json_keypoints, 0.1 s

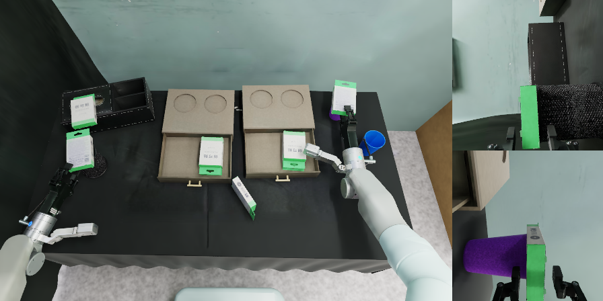R 700 -339 94, 100 2 1, -1 1 100, 38. L 454 494 108, 98 -22 -2, -3 0 -100, 38. Camera 150 4 916, 44 4 -90, 5 -100 -2
{"right": {"points": [580.3, -341.5, 93.4, 700.5, -339.4, 65.0, 700.1, -338.8, 123.2]}, "left": {"points": [337.1, 519.9, 110.5, 453.4, 493.8, 78.5, 454.9, 494.0, 136.9]}}

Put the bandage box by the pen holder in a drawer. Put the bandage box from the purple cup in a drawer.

{"right": {"points": [583.9, -341.3, 93.2, 704.0, -339.0, 70.1, 703.7, -338.5, 117.7]}, "left": {"points": [341.5, 519.0, 110.1, 458.2, 492.8, 84.5, 459.0, 493.1, 132.1]}}
